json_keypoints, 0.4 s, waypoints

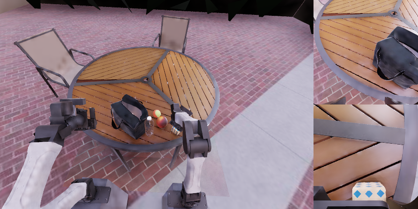R 431 -227 50, 38 -33 -86, -67 -74 -1, 56. L 276 279 307, 76 7 -65, 10 -100 0, 74. Camera -56 -70 883, 65 0 -76, 5 -100 3
{"right": {"points": [385.9, -186.7, 153.8, 456.6, -198.7, 50.5, 405.9, -254.7, 49.9]}, "left": {"points": [185.5, 270.8, 384.8, 280.6, 232.7, 306.6, 271.7, 326.2, 306.5]}}

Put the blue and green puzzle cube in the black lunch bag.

{"right": {"points": [398.2, -142.0, 283.5, 463.5, -158.9, 182.8, 442.3, -185.4, 179.2]}, "left": {"points": [185.5, 270.7, 384.7, 280.7, 232.6, 306.8, 271.7, 326.2, 306.7]}}
